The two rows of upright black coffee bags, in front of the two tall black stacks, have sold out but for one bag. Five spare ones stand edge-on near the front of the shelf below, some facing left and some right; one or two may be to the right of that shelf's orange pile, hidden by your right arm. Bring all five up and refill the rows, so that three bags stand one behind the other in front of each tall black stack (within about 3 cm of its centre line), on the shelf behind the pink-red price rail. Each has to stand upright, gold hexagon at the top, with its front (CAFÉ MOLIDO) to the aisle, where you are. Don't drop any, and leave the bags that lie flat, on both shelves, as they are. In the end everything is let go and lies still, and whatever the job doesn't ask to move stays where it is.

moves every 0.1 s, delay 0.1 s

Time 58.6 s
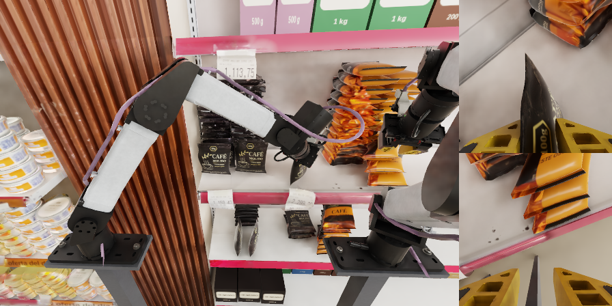C531 R601567355521587546592499460026 L558581385546553572573523436020

L499486501503501503481
L506472493509509502481
L513458485515516500481
L507453473518528499490
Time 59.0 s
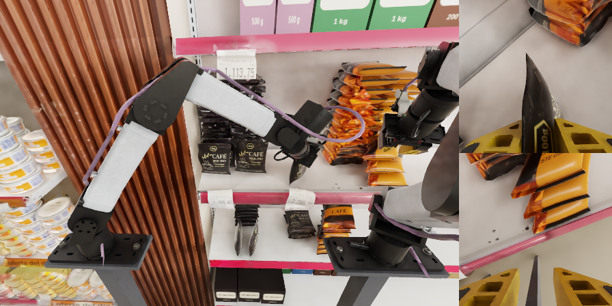C531 R601567355521587546592499460026 L558581385546553571571527435019

L500448462518536498490
L488451464514541496490
L484454472510542493490
L477463482504540492490
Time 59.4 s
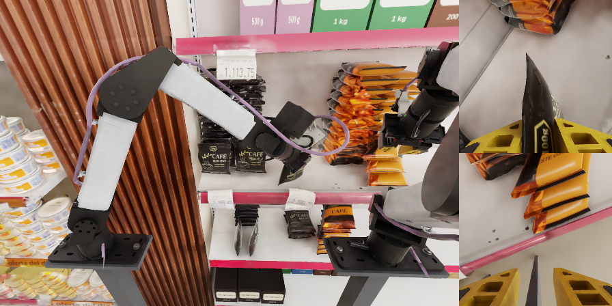C531 R601567355521587546592499460026 L552580375562552559545537419019

L469472494500537493490
L463476496496534493490
L461479490494533493490
L459478488493531491490
